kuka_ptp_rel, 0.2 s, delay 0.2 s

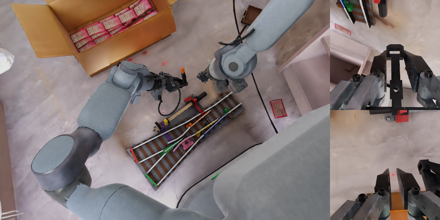R joints 36 68 -121 113 -29 -19 -34, 384 -117 197, 33 8 -94, -7 100 6, 11. L joints 4 -59 69 -70 126 -13 -44, 402 -54 175, -20 -72 -66, 94 4 -33, 22. Camera 151 199 1089, 21 -14 -97, -55 -84 0

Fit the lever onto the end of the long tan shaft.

R: PTP_REL {A1 -1.96, A2 -0.68, A3 -0.73, A4 -1.59, A5 -0.87, A6 0.20, A7 2.15}
R: GRIP(0.0)
L: PTP_REL {A1 -0.26, A2 2.39, A3 0.21, A4 -1.89, A5 0.62, A6 1.00, A7 -0.20}
L: GRIP(0.0)
